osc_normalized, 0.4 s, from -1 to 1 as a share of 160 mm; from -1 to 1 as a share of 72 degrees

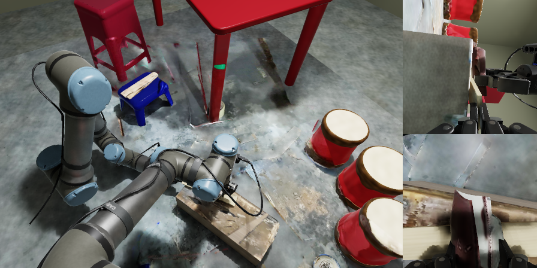R 504 -92 129, -2 -1 -100, 56 -83 0, 51. L 413 26 105, 57 -81 15, 2 20 98, 6. Camera 260 -400 1034, 29 51 -81, 87 -49 0

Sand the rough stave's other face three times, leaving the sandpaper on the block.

[0.023, -0.034, -0.003, 0.000, 0.000, 0.000, 0.74, 0.000, 0.000, 0.000, 0.000, 0.000, 0.000, 0.99]
